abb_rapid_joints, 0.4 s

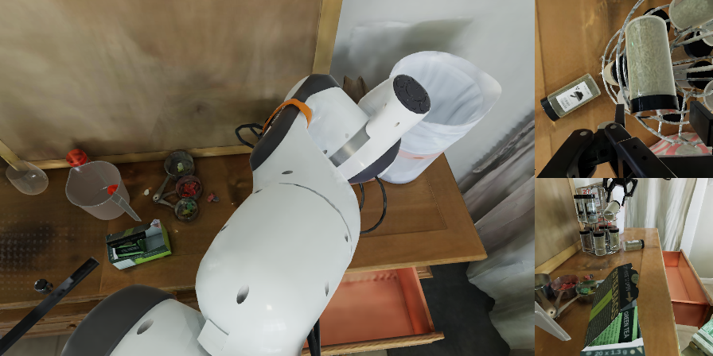R joints 6 1 6 -120 24 123 43, 533 187 202, -1 34 -94, 68 69 25, 59. Camera 139 -4 896, 37 32 -87, 66 -75 0
MoveAbsJ [5.7,1.3,6.3,-120.2,23.9,122.8,42.6], vmax, fine, tool0;
g_MoveTo 59.0;

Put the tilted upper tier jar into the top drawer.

MoveAbsJ [5.9,1.6,6.5,-121.3,24.8,123.9,41.1], vmax, fine, tool0;
g_MoveTo 5.7;
